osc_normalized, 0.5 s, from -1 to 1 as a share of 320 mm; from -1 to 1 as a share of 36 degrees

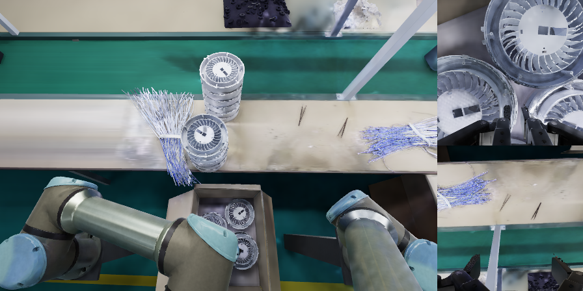R 368 -526 513, 45 1 -89, 4 100 3, 88. L 1 -30 -271, 0 0 -100, 37 93 0, 16. Camera 77 -3 867, 36 2 -93, 1 -100 -1

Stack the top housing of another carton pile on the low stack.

[0.000, 0.000, 0.000, 0.000, 0.000, 0.000, -1.00, -0.001, 0.002, -0.015, 0.000, 0.000, 0.000, 0.66]
